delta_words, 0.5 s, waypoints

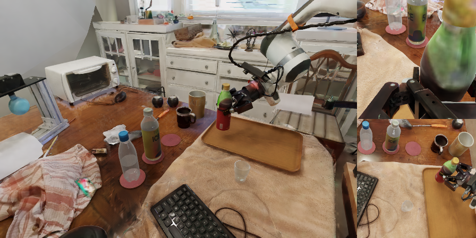R 165 367 657, -88 44 -20, -22 -1 97, 57. Camera 532, -1 53 85, 100 2 0

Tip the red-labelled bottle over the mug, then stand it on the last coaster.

R right 2 up 9 near 3 tipnear 1 ccw 1 tipleft 1 close 40
